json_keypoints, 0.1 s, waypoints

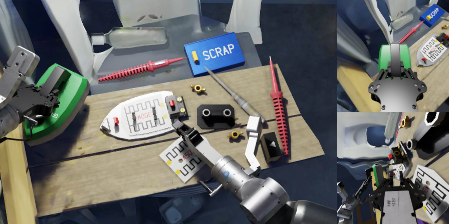R 419 -27 112, 82 44 -36, -31 -20 -93, 15. L 535 233 196, 54 -46 -71, -65 -76 0, 22. Camera 124 68 1119, 32 -7 -95, -22 -97 0
{"right": {"points": [320.3, -79.1, 156.1, 424.4, -23.2, 128.7, 413.6, -30.1, 95.9]}, "left": {"points": [470.2, 288.5, 281.2, 521.0, 217.4, 196.2, 548.1, 249.4, 196.1]}}

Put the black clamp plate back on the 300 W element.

{"right": {"points": [327.8, -97.0, 161.3, 425.2, -30.8, 132.1, 416.7, -42.3, 99.4]}, "left": {"points": [470.3, 288.2, 281.3, 528.1, 225.7, 196.2, 541.1, 240.9, 196.1]}}
